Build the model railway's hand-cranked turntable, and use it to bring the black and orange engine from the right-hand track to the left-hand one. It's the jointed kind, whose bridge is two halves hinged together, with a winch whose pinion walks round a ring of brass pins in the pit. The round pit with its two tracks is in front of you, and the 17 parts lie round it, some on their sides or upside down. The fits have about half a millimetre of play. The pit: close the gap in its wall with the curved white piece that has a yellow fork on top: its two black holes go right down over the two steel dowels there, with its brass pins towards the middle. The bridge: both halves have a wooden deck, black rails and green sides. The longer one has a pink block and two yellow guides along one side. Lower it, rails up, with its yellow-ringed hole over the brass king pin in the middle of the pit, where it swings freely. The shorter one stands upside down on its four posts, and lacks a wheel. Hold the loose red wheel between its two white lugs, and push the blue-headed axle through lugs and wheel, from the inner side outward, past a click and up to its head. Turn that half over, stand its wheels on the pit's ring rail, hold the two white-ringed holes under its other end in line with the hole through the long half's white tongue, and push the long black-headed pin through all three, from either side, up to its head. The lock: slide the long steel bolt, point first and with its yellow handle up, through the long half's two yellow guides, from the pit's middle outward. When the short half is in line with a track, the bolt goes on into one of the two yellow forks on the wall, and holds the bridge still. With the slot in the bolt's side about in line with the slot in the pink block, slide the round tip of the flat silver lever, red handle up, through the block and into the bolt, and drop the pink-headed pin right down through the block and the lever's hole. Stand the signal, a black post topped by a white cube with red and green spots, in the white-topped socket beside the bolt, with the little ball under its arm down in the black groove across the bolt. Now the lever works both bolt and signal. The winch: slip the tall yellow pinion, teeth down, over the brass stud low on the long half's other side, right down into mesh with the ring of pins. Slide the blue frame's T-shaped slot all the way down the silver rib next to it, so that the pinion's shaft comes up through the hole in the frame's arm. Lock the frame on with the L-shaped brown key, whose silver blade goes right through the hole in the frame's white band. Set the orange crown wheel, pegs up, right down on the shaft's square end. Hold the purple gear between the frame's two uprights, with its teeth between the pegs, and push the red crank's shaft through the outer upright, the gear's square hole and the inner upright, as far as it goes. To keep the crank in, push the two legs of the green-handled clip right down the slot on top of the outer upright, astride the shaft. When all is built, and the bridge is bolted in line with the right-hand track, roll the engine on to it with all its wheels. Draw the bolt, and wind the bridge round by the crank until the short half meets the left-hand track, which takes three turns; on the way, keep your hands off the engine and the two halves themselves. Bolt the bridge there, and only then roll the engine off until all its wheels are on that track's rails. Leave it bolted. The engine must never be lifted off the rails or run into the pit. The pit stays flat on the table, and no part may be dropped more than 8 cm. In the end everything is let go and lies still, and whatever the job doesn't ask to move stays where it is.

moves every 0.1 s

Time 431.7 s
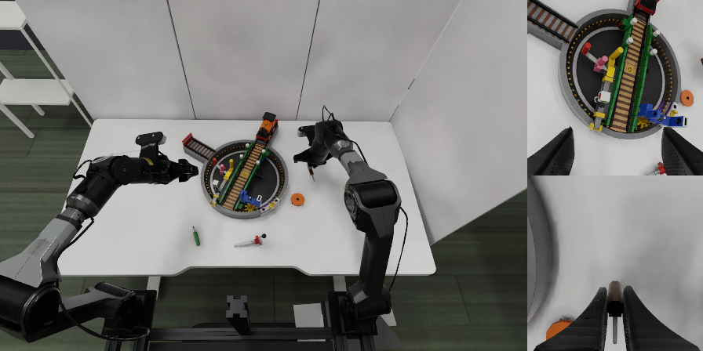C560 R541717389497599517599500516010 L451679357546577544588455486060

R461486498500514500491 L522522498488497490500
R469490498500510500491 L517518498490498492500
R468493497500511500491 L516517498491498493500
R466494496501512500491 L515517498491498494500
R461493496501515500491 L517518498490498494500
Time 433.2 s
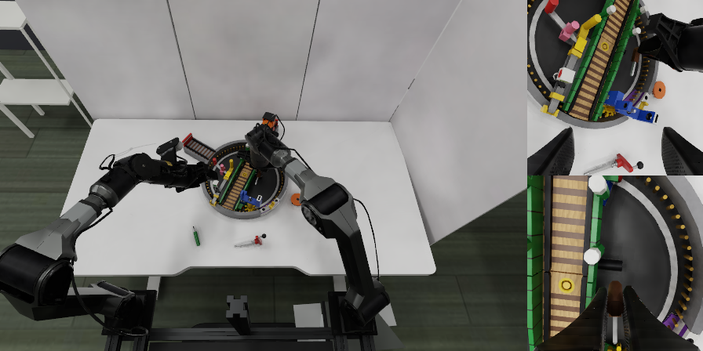C560 R498715383503598521595504468010 L463688357557576532579439501060

R485499494501507500491 L500507498
R487500494501506500491 L499504499
R489499494500505499491
R492498497501504499491
R496496496
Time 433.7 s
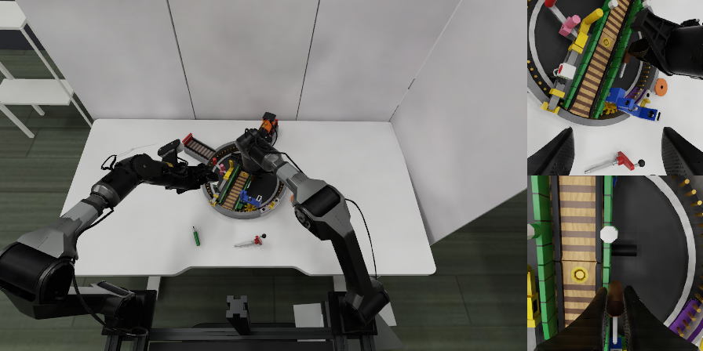C560 R493716381506598520592503462010 L463689356557576531580439502060

R498496494500502499491
R499496492
R499495490
R499495490
R499492494
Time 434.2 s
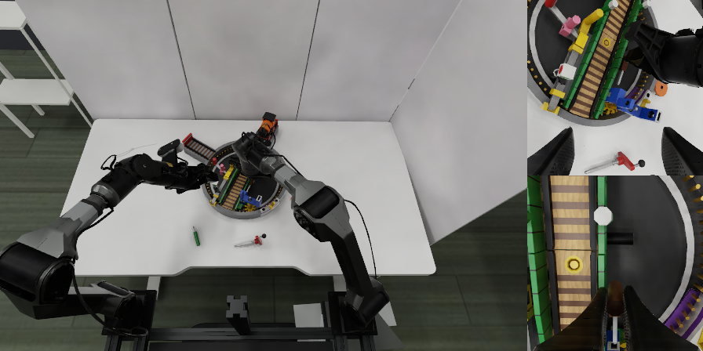C560 R493717378507598519592501461010 L463689356557576531580439502060

R500491498
R500491500
R500491500
R500492500
R500493500
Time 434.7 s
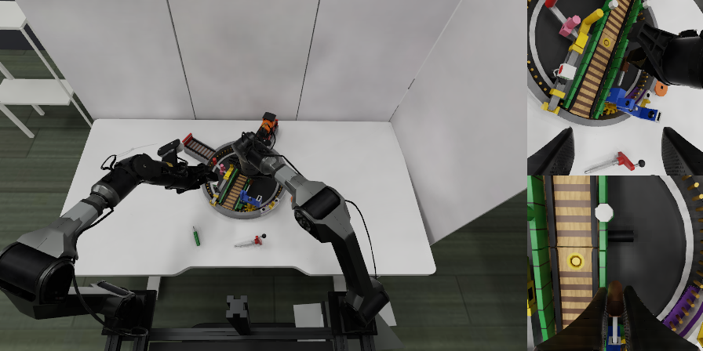C560 R492716377507598520592502460010 L463689356557576531580439502060

R501496500
R501498500
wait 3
R500504500
R500506500499500500491
R501508501
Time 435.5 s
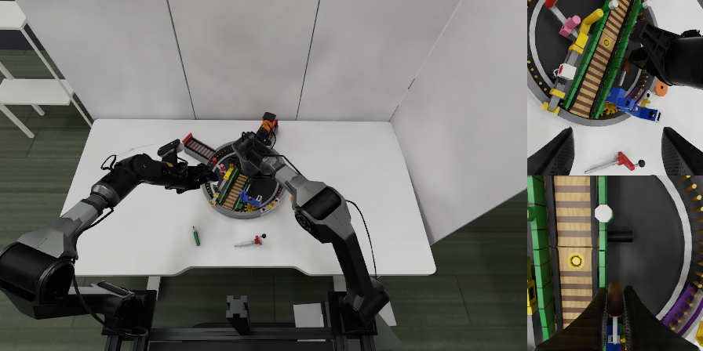C560 R493715377507598520592502460010 L463689356557576531580439502060

R500510501
R500512501
R500512501
R500512501
R500512501
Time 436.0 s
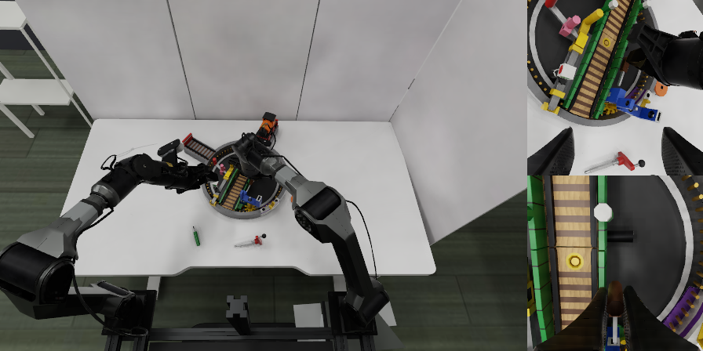C560 R493717377507598520592502461010 L463689356557576531580439502060

R500510501
R500509501
R500509501
R500508501
R500508501
R500507500
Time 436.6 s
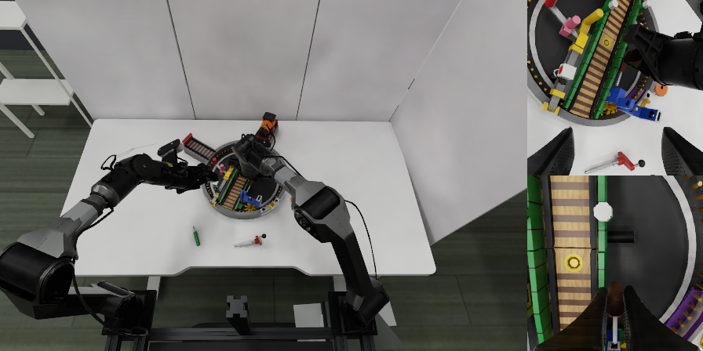C560 R492718377507598520592501461010 L463689356557576531580439502060

R500504500
R500502500
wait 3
R498500498
R497500496
R497499496
